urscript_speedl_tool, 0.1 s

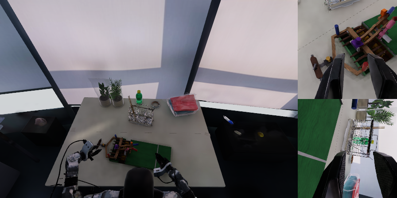R 80 929 365, -60 24 76, -14 -97 20, 34. L -294 885 392, 57 50 65, 75 1 -66, 29. Camera 1073, 2 73 69, 100 -3 0

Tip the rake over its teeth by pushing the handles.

halt
